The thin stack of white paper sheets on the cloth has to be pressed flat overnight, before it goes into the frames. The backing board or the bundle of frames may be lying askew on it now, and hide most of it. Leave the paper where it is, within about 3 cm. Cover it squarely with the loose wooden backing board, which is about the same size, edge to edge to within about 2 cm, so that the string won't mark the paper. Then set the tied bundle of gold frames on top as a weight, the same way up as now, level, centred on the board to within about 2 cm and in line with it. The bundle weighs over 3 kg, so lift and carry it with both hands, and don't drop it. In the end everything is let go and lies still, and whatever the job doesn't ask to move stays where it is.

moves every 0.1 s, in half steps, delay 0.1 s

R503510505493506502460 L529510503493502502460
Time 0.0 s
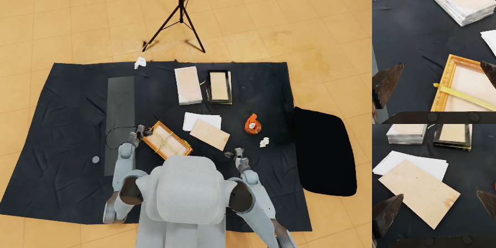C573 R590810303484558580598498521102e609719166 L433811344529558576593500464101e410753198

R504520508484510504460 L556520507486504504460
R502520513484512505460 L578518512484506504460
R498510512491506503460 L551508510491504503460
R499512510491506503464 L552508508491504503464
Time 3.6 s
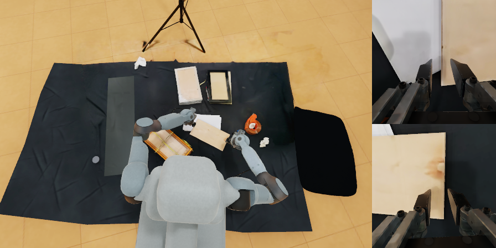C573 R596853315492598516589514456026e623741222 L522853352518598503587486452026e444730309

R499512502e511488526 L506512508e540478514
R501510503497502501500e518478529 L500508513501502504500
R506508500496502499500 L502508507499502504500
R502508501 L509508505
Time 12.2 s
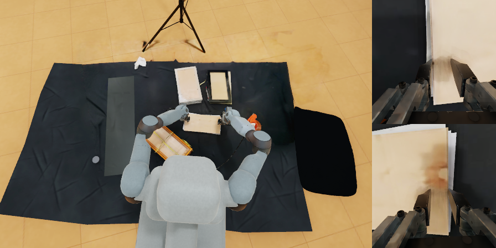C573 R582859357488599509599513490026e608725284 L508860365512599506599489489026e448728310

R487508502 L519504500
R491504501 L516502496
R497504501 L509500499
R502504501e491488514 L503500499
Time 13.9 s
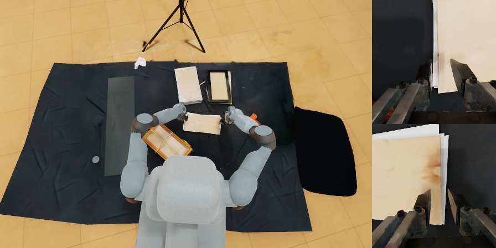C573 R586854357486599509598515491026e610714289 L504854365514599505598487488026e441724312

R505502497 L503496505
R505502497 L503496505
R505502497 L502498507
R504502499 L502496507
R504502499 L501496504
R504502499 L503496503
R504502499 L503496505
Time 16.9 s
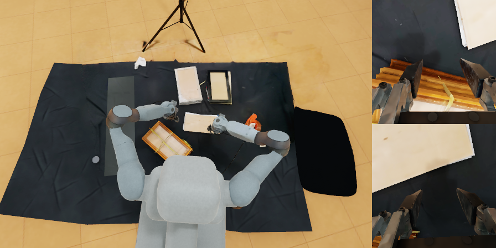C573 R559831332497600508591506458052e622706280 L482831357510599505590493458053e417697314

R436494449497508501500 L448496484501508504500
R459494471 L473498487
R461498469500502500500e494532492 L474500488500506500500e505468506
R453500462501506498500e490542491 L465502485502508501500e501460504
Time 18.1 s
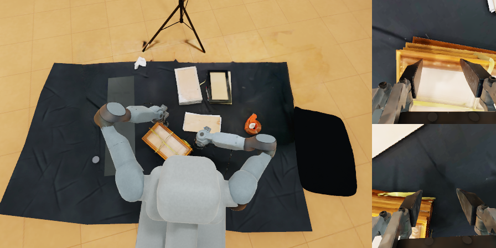C573 R533832309501600507584502446052e612724281 L460831349507600505584496446053e412683313

R438500450500506500500 L453502481499506502500e493476496
R464500466 L471502487e508476502
R462502467497502501500 L469500492501506503500
R457502462500506500500 L464502487501508503500
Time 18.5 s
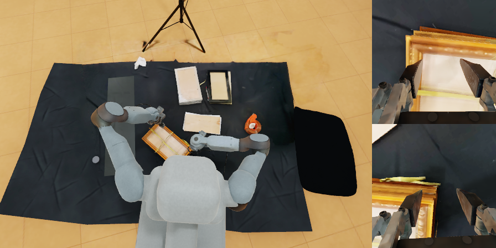C573 R524832302502600506582502442052e606728283 L453832347507600505582497442053e410680312

R442502451500506500500 L453504481499506502500
R464502466 L471502487
R464502468498504499500 L472502489500504500500
R457504462499508497500 L464502487502506501500e497484497
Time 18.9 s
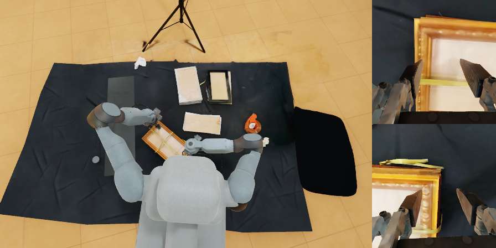C573 R516832295503600506580502440052e600732285 L447832344506600505580498440053e407679310

R445504454 L455504484501506503500e495484496
R468502469500502500500 L469502486
R476502476500504500500 L478500491
R474502477500504500500 L478500491500504500500
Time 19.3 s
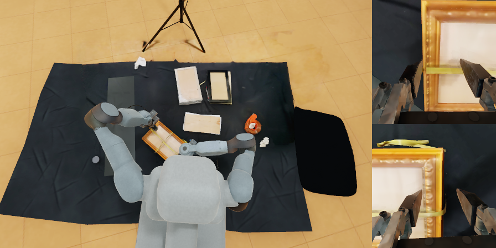C573 R508833287504600506577501436052e592737287 L440833342505600505577499437053e406677309

R472502477498504499500 L478500491
R481502481 L483500493
R485502487 L487500496500502500500
R489500488e488516492 L489500496
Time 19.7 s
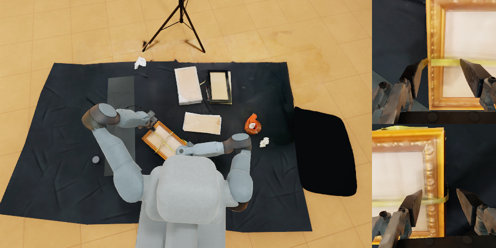C573 R503833283504600505576500435052e588740287 L436833340505600505576499435053e404676308

R488500490501502498500e488516490 L490500497499502502500
R486500490 L490500497e505494504
R485500493 L491500495
R490500493500504500500 L491500495502502501500
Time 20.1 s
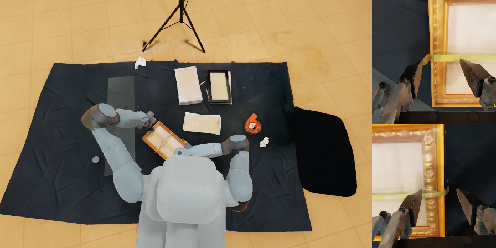C573 R501833281505600505576500435052e585742285 L434833340505600505576500434053e404676308

R491500495 L495500496
R495500496 L496500499
hold
hold
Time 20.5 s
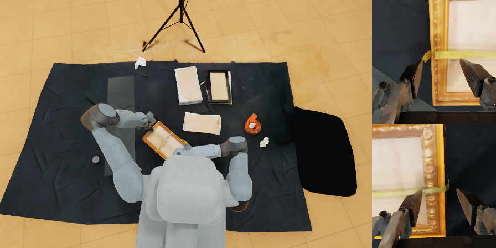C573 R500833280505600505575499434052e584745283 L434833339505600505575500434053e404676308

hold
R499506502 L499508502
R499514502 L499516504
R499522502 L499522502
R499518502 L501518503
R498518499 L501518503
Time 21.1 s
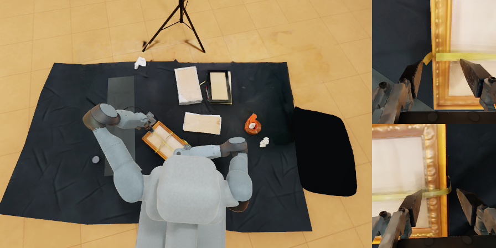C573 R500837281505600505575500433052e584746282 L433837339504600505575500434053e405678309

R498518499e502516480 L503520503
R501518498500500500494e503518478 L503518503500502500493
R501516496499502502494 L502516501500502500493
R503512499500500500487 L501512503500500500487
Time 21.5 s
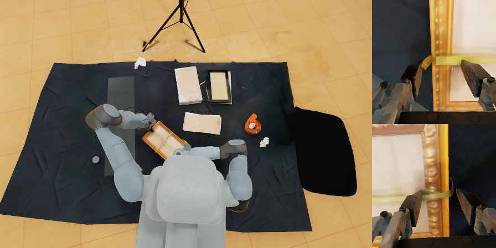C573 R499839281504600505575500434049e584748280 L433840339505600505575500434050e406681310

R505512497498500499490 L499506502500500500490
R508510494499500497494 L499506504502500501493
R511510491 L494500505
R511510491 L494498505
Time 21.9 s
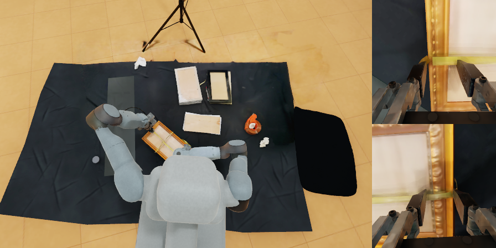C573 R498839282503600506575502433039e584748279 L434840339505600504575499434039e406681310

R511510491 L495500503
R511510491 L498500499
R511508491 L498504499
R511504491 L498506499
R511502491 L498506499
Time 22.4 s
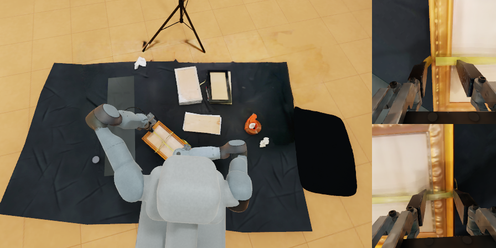C573 R498839282503600506575502433039e584748279 L433840339505600505575500434039e406681309

R500500500500500500500 L500500500
R500500500
L500498500
hold
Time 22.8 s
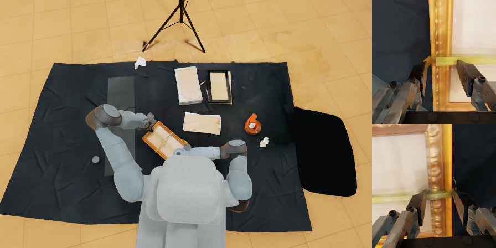C573 R498839282503600506574502433039e584748279 L433839339505600505575500434039e406681309

hold
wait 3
R500500500500500500489 L499502497500500500489
R500502500500500500489 L498502499500500500489
R501502498498500499481 L500502500500500500481
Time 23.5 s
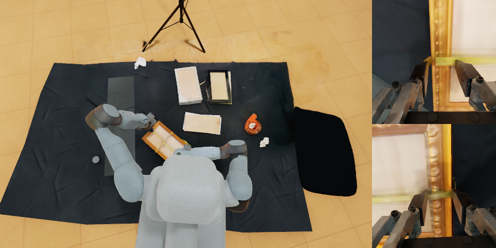C573 R499839281503600506574502433034e585748279 L433839339505600506575500434033e406680309

R500502500500500500484 L500502500500500500486
R499498502500500500471 L498502499500500500473
R499498504500500500473 L498502499500500500473
R499496504500500500473e500508492 L500498500500500500473
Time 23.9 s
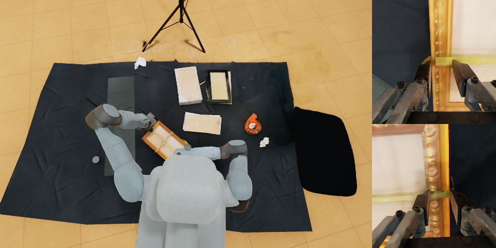C573 R499839281504600505574501433028e585749279 L433839339505600506575500434028e406680309

R499492504500500500473e501508490 L500496500
R497486501 L498488499
R497478503 L500480500
R496464507 L498468506
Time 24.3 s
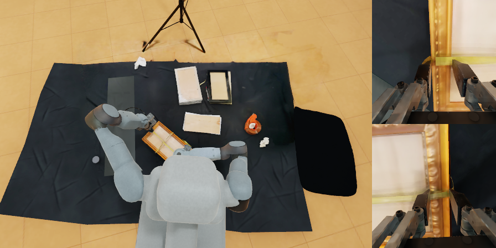C573 R499838280504600504575500434028e585749278 L433838337505600504575499434028e405679309

R496456513 L500458513
R494452513 L500454515
R495452511 L498456512
R495468511 L499472510
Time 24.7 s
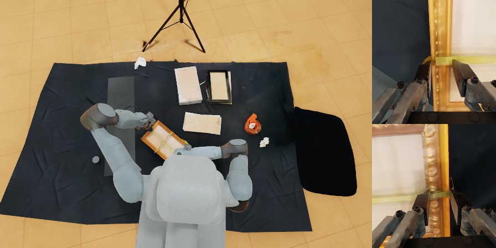C573 R500831280505600505575500433028e585747280 L434832338505600504575499434028e403674307

R495482511 L499486510
R495490509 L499494510
R493490508 L499494510
R493490508 L499494510
R493490508 L499496510
R493490508 L499496510
R493490508 L499496510
R493492508 L499496510
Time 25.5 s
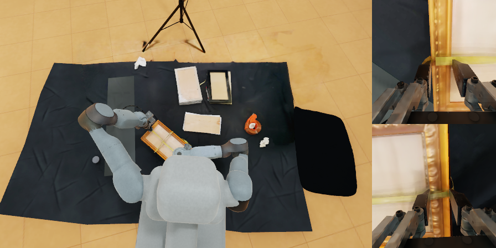C573 R500829280505600505575500433028e585746282 L434830338505600505575499434028e403672307

R493494508 L499496510
R494496506 L499496510
R494496505 L500496508
R497498503 L501498504
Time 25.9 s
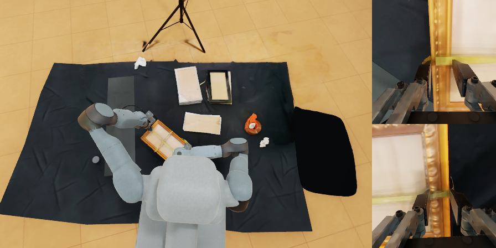C573 R499829281504600505574500433028e585746282 L433829339505600505575500434028e403672307

hold
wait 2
R505500506 L505498504
R512500510502498501490 L511500505500498500490
R524500518500494500490 L518500510500496500490
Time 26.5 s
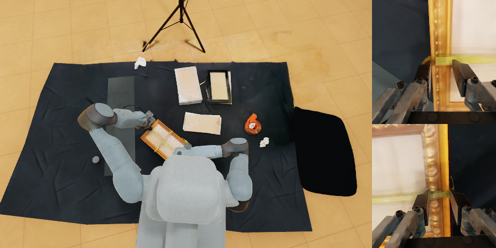C573 R500828282504600506575501434028e587745282 L434829339504600505575500434028e403672307

R535502523500494500490 L526502512501494498490
R546502533500492500490 L535502517501492498490
R555502538500492500490 L540502519501490498490
R558502541501492498490 L546502520501490498490
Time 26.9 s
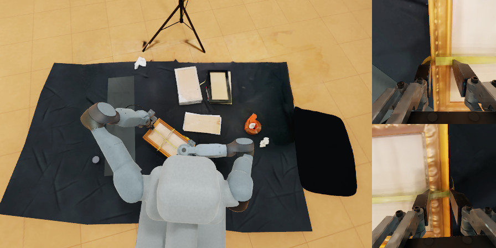C573 R508829288503600506579501438028e595741281 L439830342504600506579500439028e406674309

R560502542501490498490e549458505 L548502521501490498490e533506521
R552502535498492499490e541458509 L540502519500492500490e532504518
R553504537501492498490 L540500519501494498490
R557504540501490498490 L542502519501492498490
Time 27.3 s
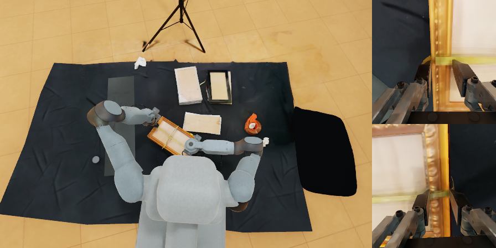C573 R518829296502600506583501444028e604734280 L446830346503600506583501444028e411675312

R553504537501492498490 L541502515501492498490
R557504539499492497490e535458502 L545500518501492498490
R560506544498492499490e535454502 L545502518501490498490e535506517
R558504541501492498490 L545502518501492498490e535504515
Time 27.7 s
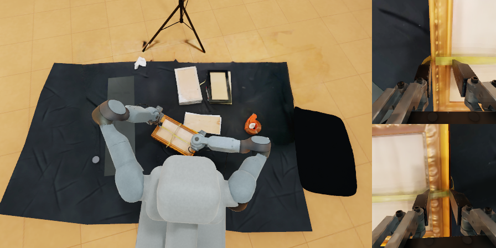C573 R527829303502600506586501449028e610728280 L452831348503600506586501449028e415677314

R556504542501494498490 L544500520501492498490
R558506543501492498490 L543502515499490497490
R557504540501494498490 L543502515501492498490
R558504543501494498490 L547500519501492498490
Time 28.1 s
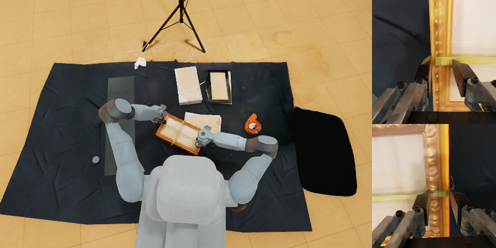C573 R539830312502600507590502456028e616722278 L460831352503600506590500456028e421679317

R561504546501492498490 L549500517501490498490
R557504540501494498490 L545500516501492498490
R558504543501494498490 L547500519501492498490e534504511
R561504548499492497490 L549500517501490498490e536508511
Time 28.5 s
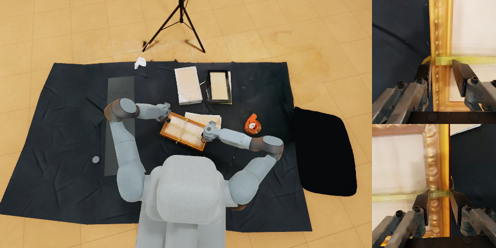C573 R548831320501600507592502462028e620718276 L467832354502600506592501462028e426681318

R558504543499494497490 L545500516501492498490
R557502545501494498490 L547500519501492498490
R562504549501492498490 L552502516501490498490
R560502544501494498490 L547500517501492496490
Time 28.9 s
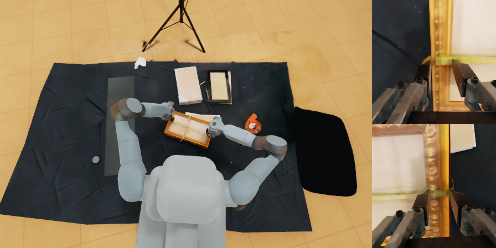C573 R558831329501600506595501469028e622715276 L475832357501600506595501468028e431684320

R559502545501494498490e509496490 L549498519501492496490e504528501
R562504549501492498490e507496492 L552500516501490498490e503538499
R558504543 L550500515501492498490
R560502544501496498490 L552500516501492496490
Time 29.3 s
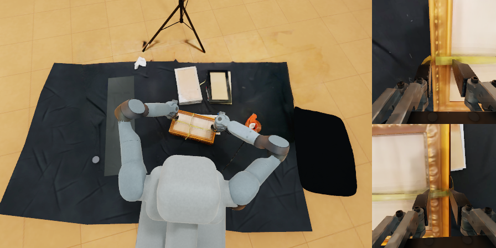C573 R567832337500600506597501475028e623713275 L483833360500600506596501474028e434689320

R564500551500492500490 L555500517501490496490e511538499
R561500546 L551498518501490496490e503542497
R556500542501496498490 L550498515499490496490
R547502538501496498490e494478519 L542500513499492497490
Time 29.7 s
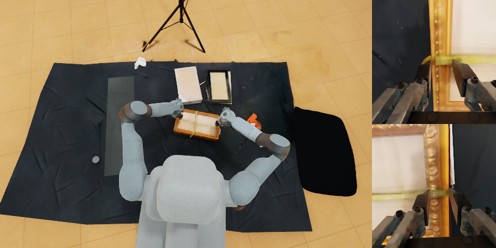C573 R576832345499600506598502481028e623711276 L490833363500600506598501480028e436696320

R546500533501498498490e494472521 L540498514501494498490e506536495
R533498521 L529496509e490536493
R530498518501498498490 L528498504501496496490
R528500517 L524498503499496496490
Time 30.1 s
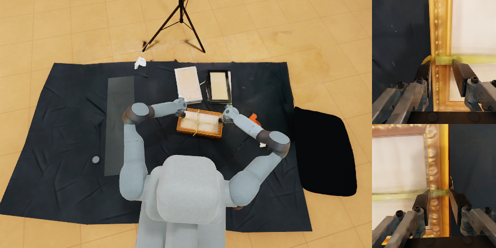C573 R581833349499600507599502484028e622708279 L495834364500600507599501483028e437701320

R530498520501500498490e492476519 L527496506501496496490
R528498517e491470522 L525496508e498528493
R527498515499500496490 L524496505e494532492
R526500512499500497476 L525498501499496496490
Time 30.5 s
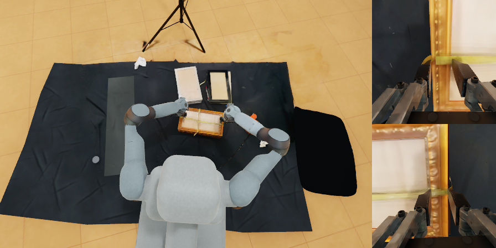C573 R583830355499600509599503485006e621705282 L497834365499600508599502484028e438704319

R529514494497500497495 L527496502499496496490
R535516494e494480513 L530494503
R500500500500500500500 L500500500500500500490
R500500500 L500500500500500500479
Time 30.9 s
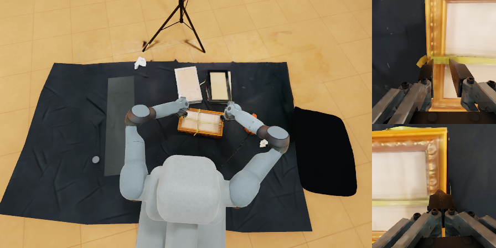C573 R583830357498600509599503487000e620702284 L499832367500600508599501486003e438705319

R505508491 L494508492
R517514486 L505506489
R519514485 L505508489
R519514485e505514489 L505508489
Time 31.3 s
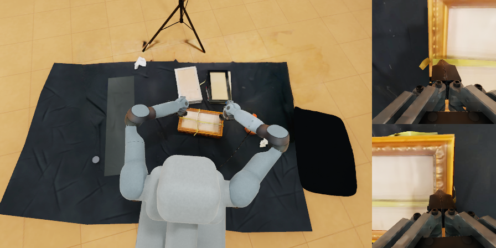C573 R581829358497599510599504487000e619701285 L498833367499600508599502486000e438705319

R519514485e505514489 L502506492
R519516485 L500506494
R520514483 L500506494
R522514484 L500506492
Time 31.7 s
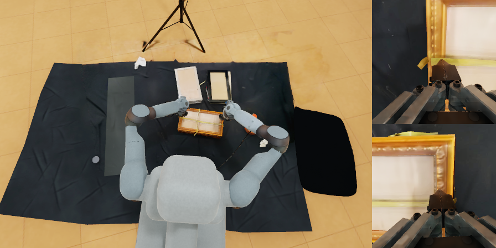C573 R581829358497599510599504487000e620703283 L498833367500600508599501486000e438705319

R519514485 L500506494
R521514486 L500504494
R521514486 L500504494
R526516477496504505540 L499502491498500499540
R532516466496504511540 L495502488498502499540
R540518460495504511540 L493500487498502499540
R532518464495504509525e514480490 L495500490498502499525
R528516471496504507513e506476500 L495502490498502499513e483512495
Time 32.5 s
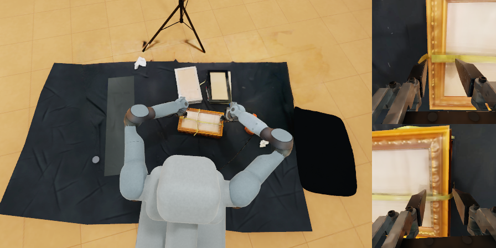C573 R583830354486599510598515486048e623701280 L498833366500600507599501485047e436705318

R532514477496502499505 L496502492498502499506e485514493
R530514478496504501500 L501504490
R527514475497504503500 L501502490
R532516472497504503500e505484497 L497502491499502497500
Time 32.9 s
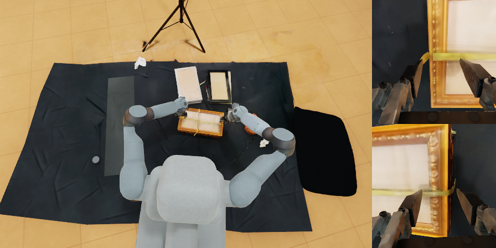C573 R584830353483598510597518486052e624698280 L497832365501600506599500484052e435706318

R528518469494504505500e501480503 L496502492
R528516477 L496500492
R526514485 L502500494
R519512485
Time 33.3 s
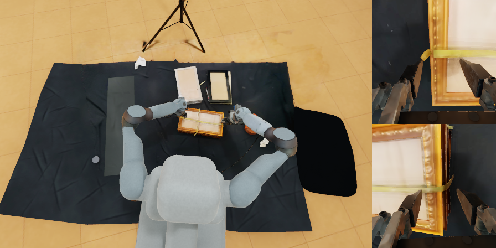C573 R586830351480598510597521485052e625696280 L497832364502600506599499484052e433706318

R519512487
R519512485
R519514485
R519514485
R519514485
R519514485
R519514485
R512510487
R509506492
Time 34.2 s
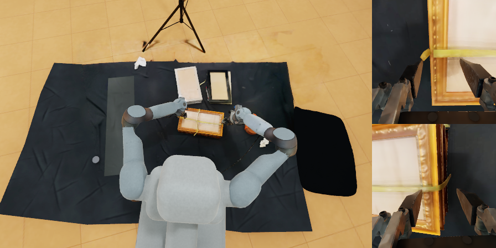C573 R587832349481598508597520484052e625696280 L497832364502600506599499484052e433706318

R506502495
R506502495
R506502495
R505502497
R503502497
R503502499
R503502499
R503502499
R503502499
R503502499
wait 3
R498504499499500491500 L500502500
R494508500497500482500
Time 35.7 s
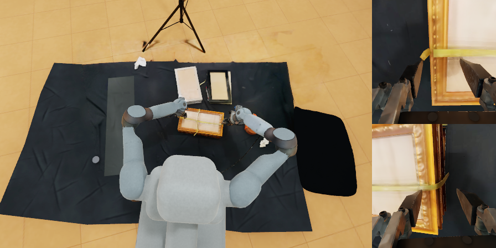C573 R589833349484598508597517483052e624696281 L497833364502600506599499484052e433706318

R480506502499498483500 L500502500
R482504505499500483500
R489506501497502482500e464486541 L499502502
R484504504496500484500e462484543
